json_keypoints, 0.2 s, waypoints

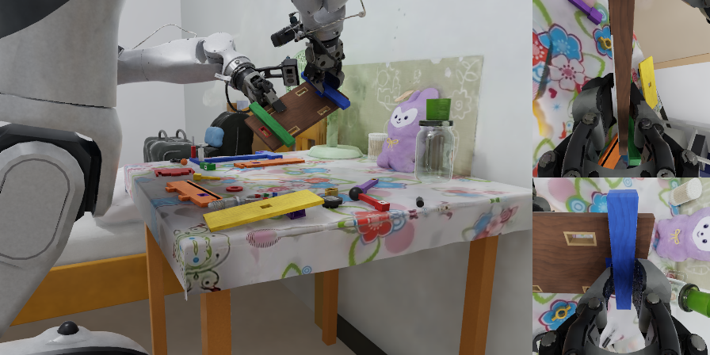R 488 -11 218, 40 58 -71, 87 0 50, 19. L 397 23 165, 26 -82 -51, -41 -58 71, 11. Camera -22 -813 207, 41 89 -20, 91 -42 0
{"right": {"points": [439.5, -80.8, 302.4, 470.9, -11.0, 207.9, 505.1, -11.1, 227.4]}, "left": {"points": [365.4, 120.9, 226.4, 390.8, 13.9, 175.9, 403.5, 31.6, 154.2]}}

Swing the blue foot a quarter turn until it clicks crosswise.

{"right": {"points": [439.6, -80.8, 302.4, 475.2, -11.0, 210.3, 500.9, -11.0, 225.0]}, "left": {"points": [365.3, 120.9, 226.4, 393.1, 17.1, 172.0, 401.3, 28.6, 157.9]}}
